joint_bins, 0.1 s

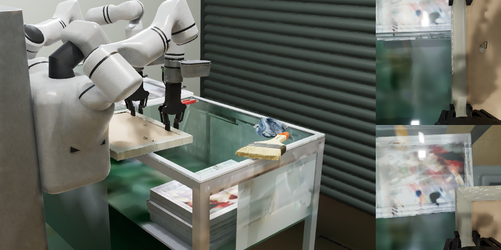R joints 110 88 -149 -44 -65 -93 327, 337 5 33, -6 0 -100, -100 1 6, 27. L joints -72 -63 122 83 84 101 -141, 339 201 33, 0 0 -100, -100 1 0, 25. Camera -479 -1073 494, 60 73 -32, 77 -63 0

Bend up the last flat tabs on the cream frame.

132 138 128 157 130 117 111 75 128 128 128 128 128 128 128 64
